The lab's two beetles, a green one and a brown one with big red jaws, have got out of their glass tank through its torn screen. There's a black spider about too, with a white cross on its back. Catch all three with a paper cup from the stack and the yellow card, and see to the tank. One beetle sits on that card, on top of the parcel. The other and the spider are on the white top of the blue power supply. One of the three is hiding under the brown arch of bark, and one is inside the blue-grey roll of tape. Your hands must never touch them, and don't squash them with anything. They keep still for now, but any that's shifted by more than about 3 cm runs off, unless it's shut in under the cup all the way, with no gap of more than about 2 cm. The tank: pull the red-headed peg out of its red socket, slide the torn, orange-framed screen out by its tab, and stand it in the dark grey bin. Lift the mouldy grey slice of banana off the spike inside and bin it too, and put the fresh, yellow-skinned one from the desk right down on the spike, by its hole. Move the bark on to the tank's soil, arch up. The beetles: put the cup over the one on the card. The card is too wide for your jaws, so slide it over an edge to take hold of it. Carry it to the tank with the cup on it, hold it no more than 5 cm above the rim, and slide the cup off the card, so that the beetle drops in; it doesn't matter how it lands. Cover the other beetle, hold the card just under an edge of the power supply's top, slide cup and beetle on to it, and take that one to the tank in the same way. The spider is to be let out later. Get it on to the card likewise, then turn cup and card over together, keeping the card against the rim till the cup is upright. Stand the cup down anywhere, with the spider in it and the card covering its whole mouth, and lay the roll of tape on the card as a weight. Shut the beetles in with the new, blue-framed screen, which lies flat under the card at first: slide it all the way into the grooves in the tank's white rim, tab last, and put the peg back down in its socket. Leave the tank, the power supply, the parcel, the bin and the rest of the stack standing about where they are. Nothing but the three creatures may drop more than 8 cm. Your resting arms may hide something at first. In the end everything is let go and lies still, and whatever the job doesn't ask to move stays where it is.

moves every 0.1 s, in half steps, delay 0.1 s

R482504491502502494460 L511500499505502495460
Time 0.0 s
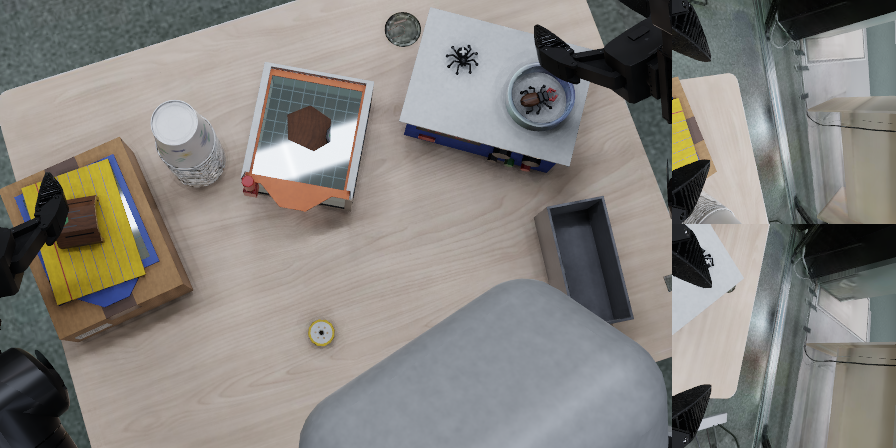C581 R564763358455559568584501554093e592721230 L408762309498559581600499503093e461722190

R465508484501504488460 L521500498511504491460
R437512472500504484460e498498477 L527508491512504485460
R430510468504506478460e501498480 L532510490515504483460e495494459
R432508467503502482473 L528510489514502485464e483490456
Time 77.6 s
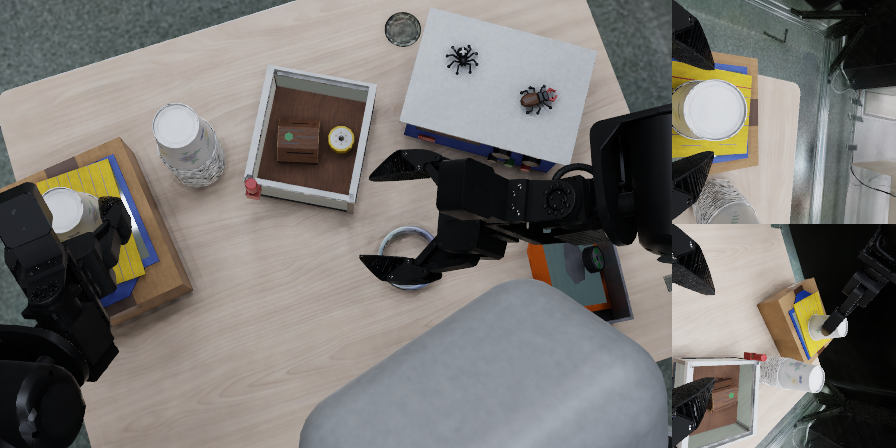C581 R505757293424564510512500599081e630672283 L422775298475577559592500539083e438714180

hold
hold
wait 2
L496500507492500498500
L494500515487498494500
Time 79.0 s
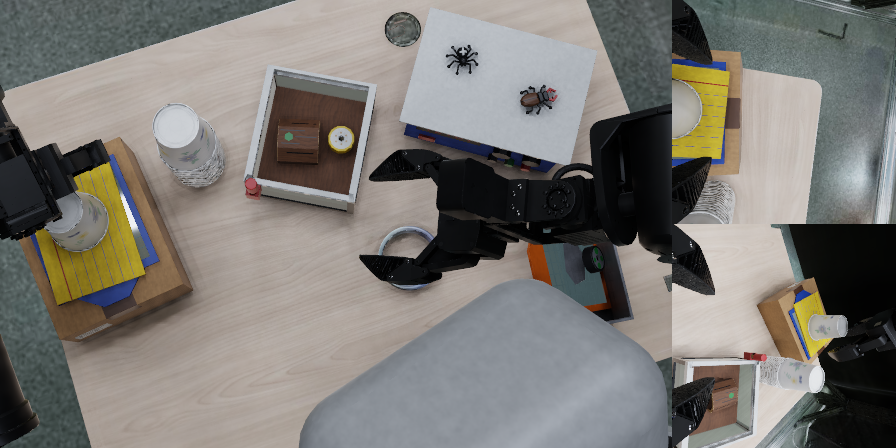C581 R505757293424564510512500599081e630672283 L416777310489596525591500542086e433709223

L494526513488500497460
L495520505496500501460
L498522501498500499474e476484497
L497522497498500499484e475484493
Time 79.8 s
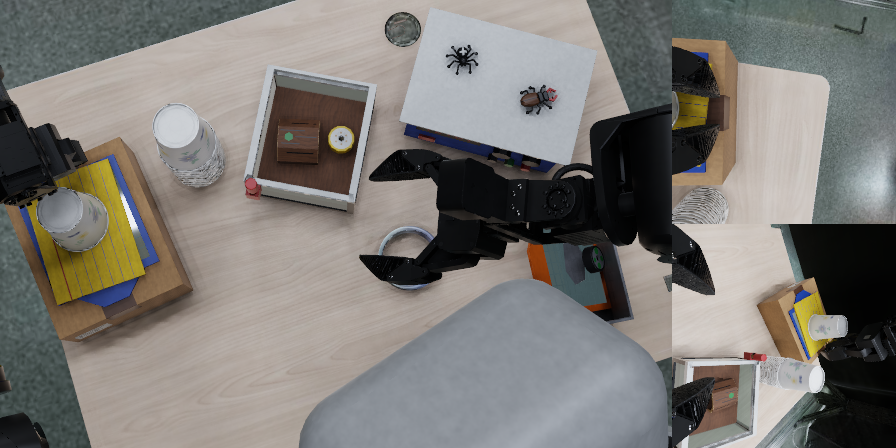C581 R505757293424564510512500599081e630672283 L415786313492598518591500542026e428701231

L498512499e487492496
L498514499e485490496
L493514494
L496512491
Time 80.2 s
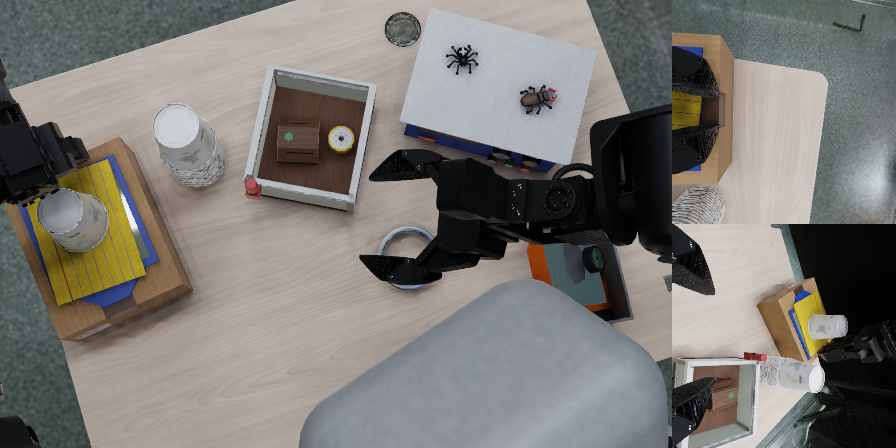C581 R505757293424564510512500599081e630672283 L415787314492598520591499542026e426700231

L497512489
L499512489
L499512489
L497512489
L497512489
L497512489
L499512489
L499512489
L497512489
L497512489
L499512489
L499512489
L505510474
L511510461
L514508456
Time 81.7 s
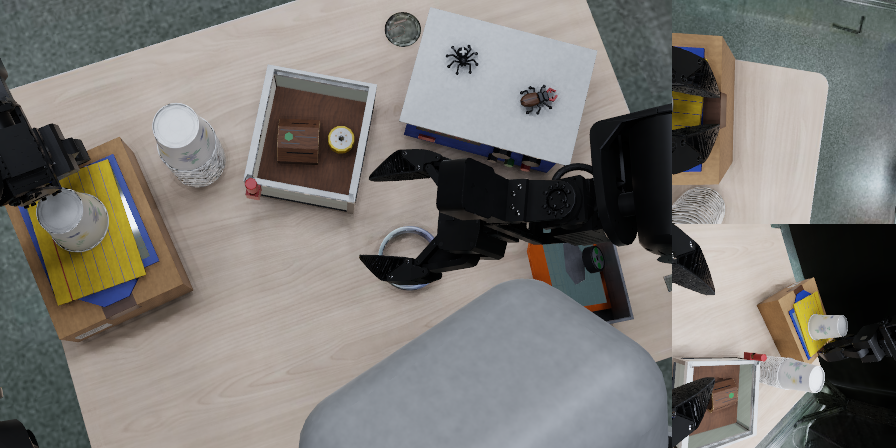C581 R505757293424564510512500599081e630672283 L416787313491598520590500543026e426701230

L513508460
L511508466
L509506475
L506506477e487500478
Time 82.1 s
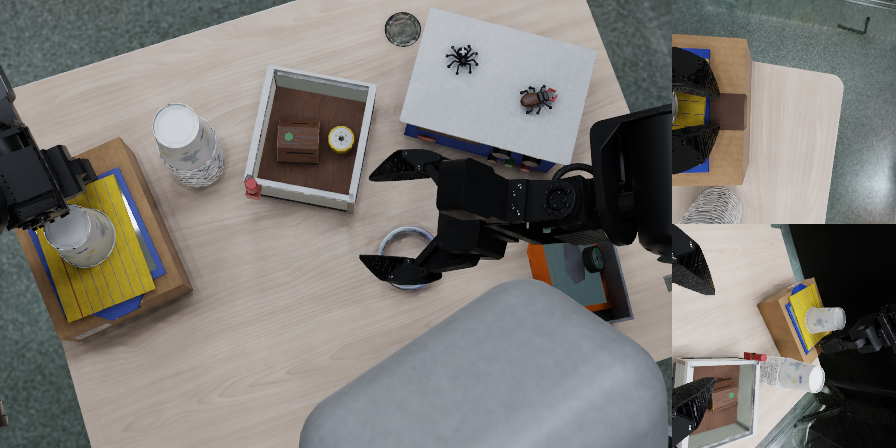C581 R505757293424564510512500599081e630672283 L418787308491598519590500543026e426704224

L506506477e485498477
L504506478
L508506479
L508504479
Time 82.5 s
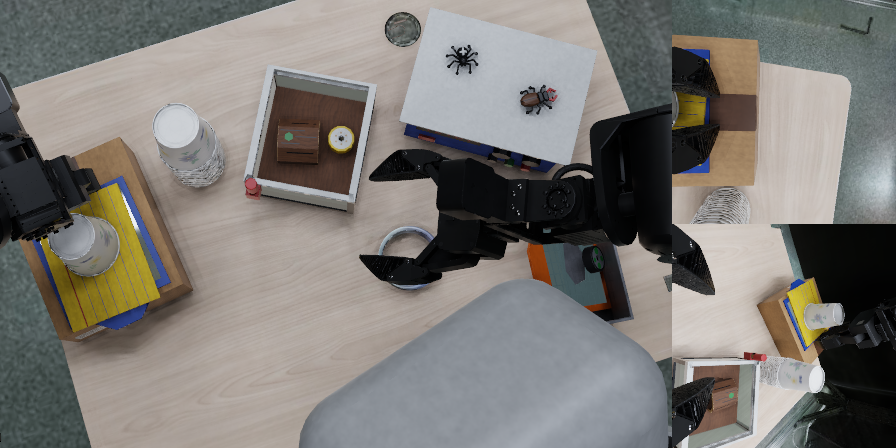C581 R505757293424564510512500599081e630672283 L419787305491598519591500542026e425704220

L504504485
L501504490
L500504492
L500504494
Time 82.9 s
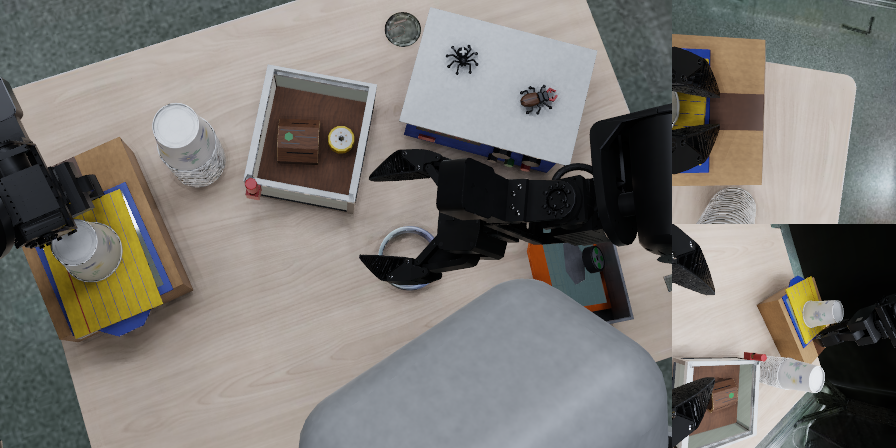C581 R505757293424564510512500599081e630672283 L420787303491598519591500542026e425705219

L500504494
L500504494
L500504494
L499504496
L499504496
L499504496
L501504496
L501504496
L499504496
L499504496
L501504496
L501504496
L498500499
L498494501
L497490503
L497488512
L498488514
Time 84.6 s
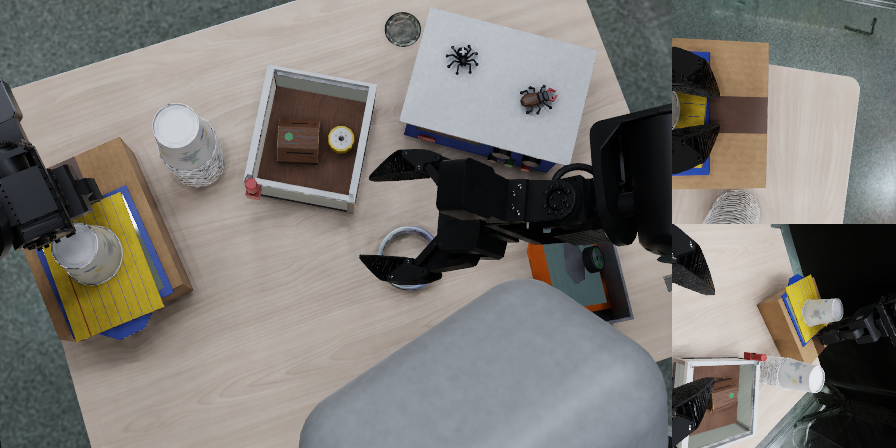C581 R505757293424564510512500599081e630672283 L420787302491598517591501542026e424705219

L500488515
L503490511
L501490511
L509492498
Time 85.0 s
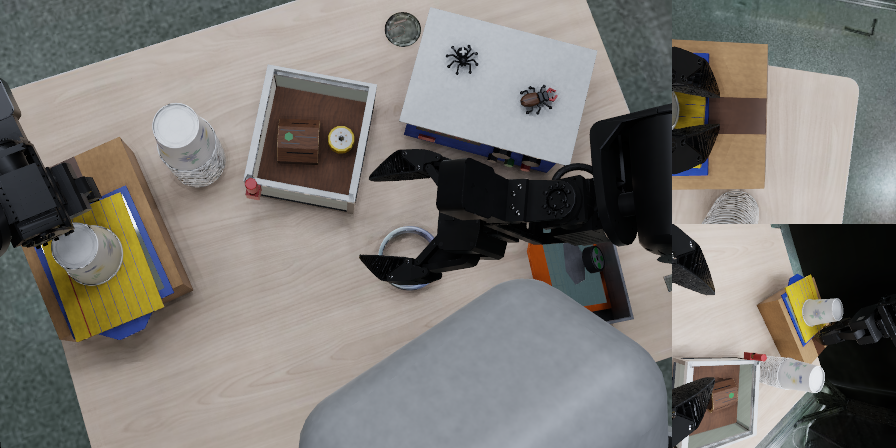C581 R505757293424564510512500599081e630672283 L419786302491598517591501542026e424705219

L512492485
L514498471e492506461
L513500468e490504460
L508502479
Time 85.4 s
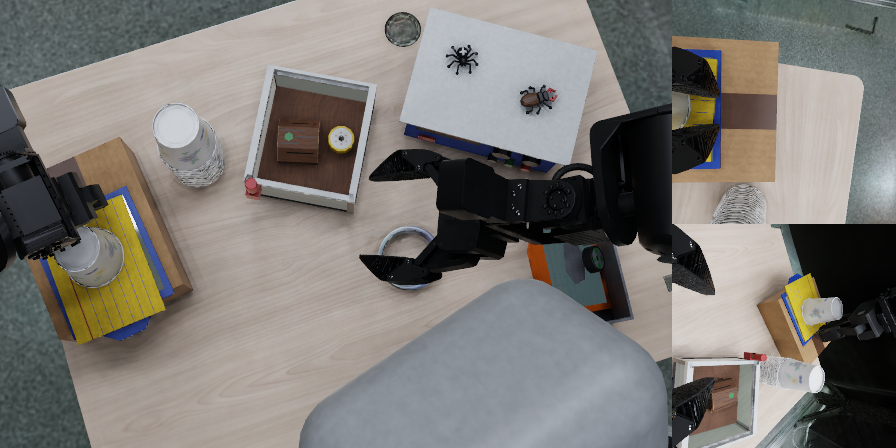C581 R505757293424564510512500599081e630672283 L422785299492598518591500542026e424706215

L510502480
L510500478
L508502477
L504502487
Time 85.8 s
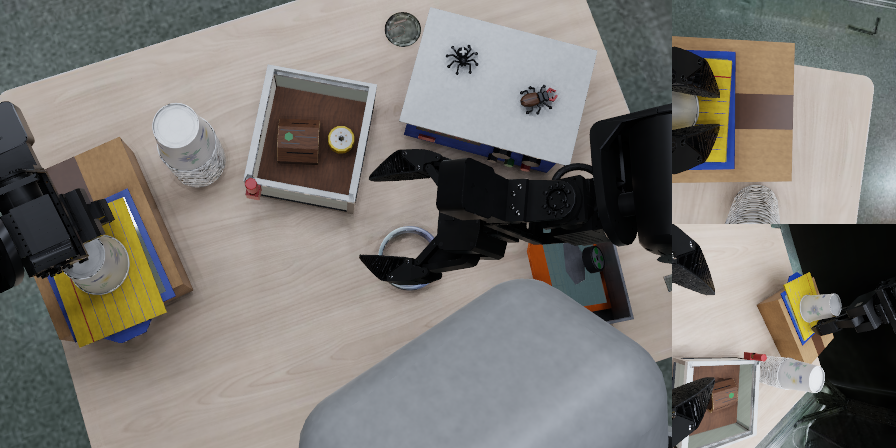C581 R505757293424564510512500599081e630672283 L424785295491598519591500542026e423706210

L503502488
L506500485
L507502483
L506502485
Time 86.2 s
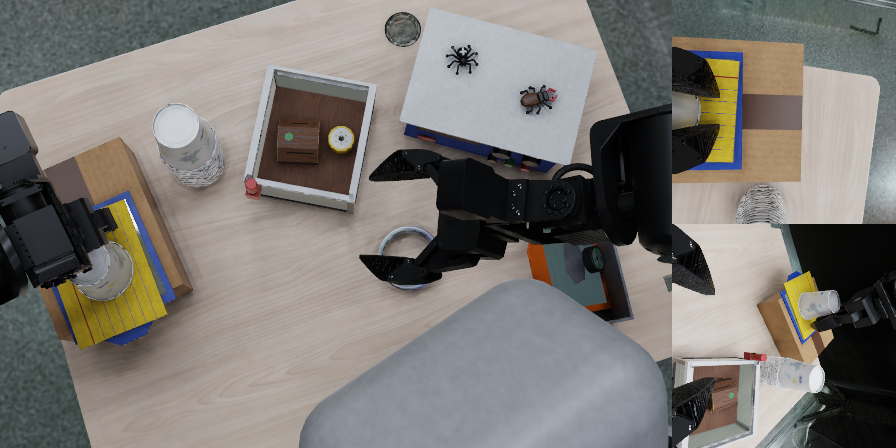C581 R505757293424564510512500599081e630672283 L425785293491598519591500542026e424707208

L506502485
L505502489
L502500494
hold
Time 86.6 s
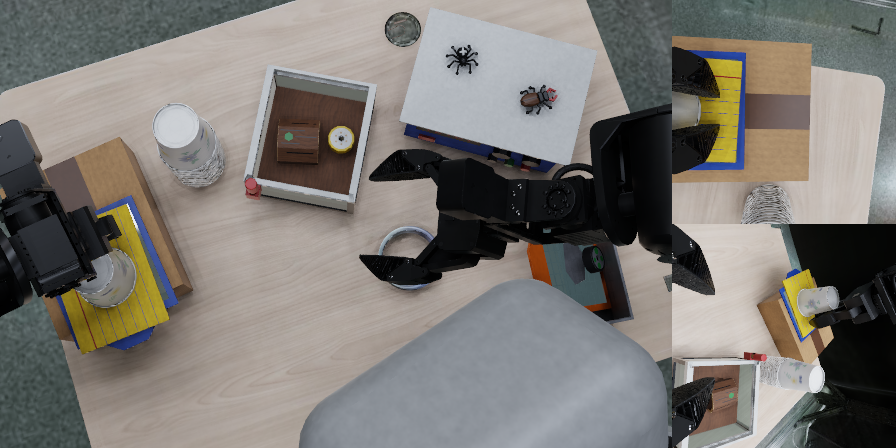C581 R505757293424564510512500599081e630672283 L426785291491598519591500542026e424707206

hold
hold
L498492501
L496484507
L489488524
